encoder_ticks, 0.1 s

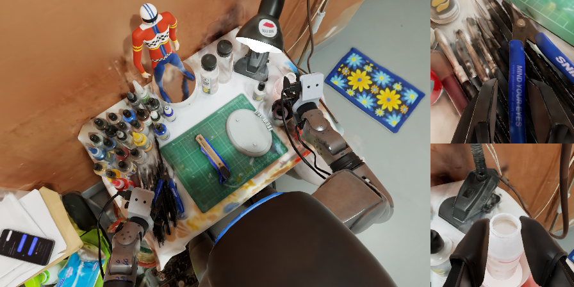R joints 14 -30 -14 -15 38 9 -16, 256 -343 101, 88 -40 -26, -41 -91 -1, 26. L joints -14 58 -39 -4 -35 14 -18, 234 122 14, 44 -57 -69, -79 -62 1, 25. Camera 98 25 739, 20 -15 -97, -60 -80 0
2213,1712,1887,1879,2478,2149,1865,26,1893,2712,1607,2001,1650,2203,1848,25

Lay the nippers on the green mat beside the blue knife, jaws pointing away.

2206,1731,1908,1934,2447,2103,1887,15,1890,2710,1604,2003,1649,2209,1848,24
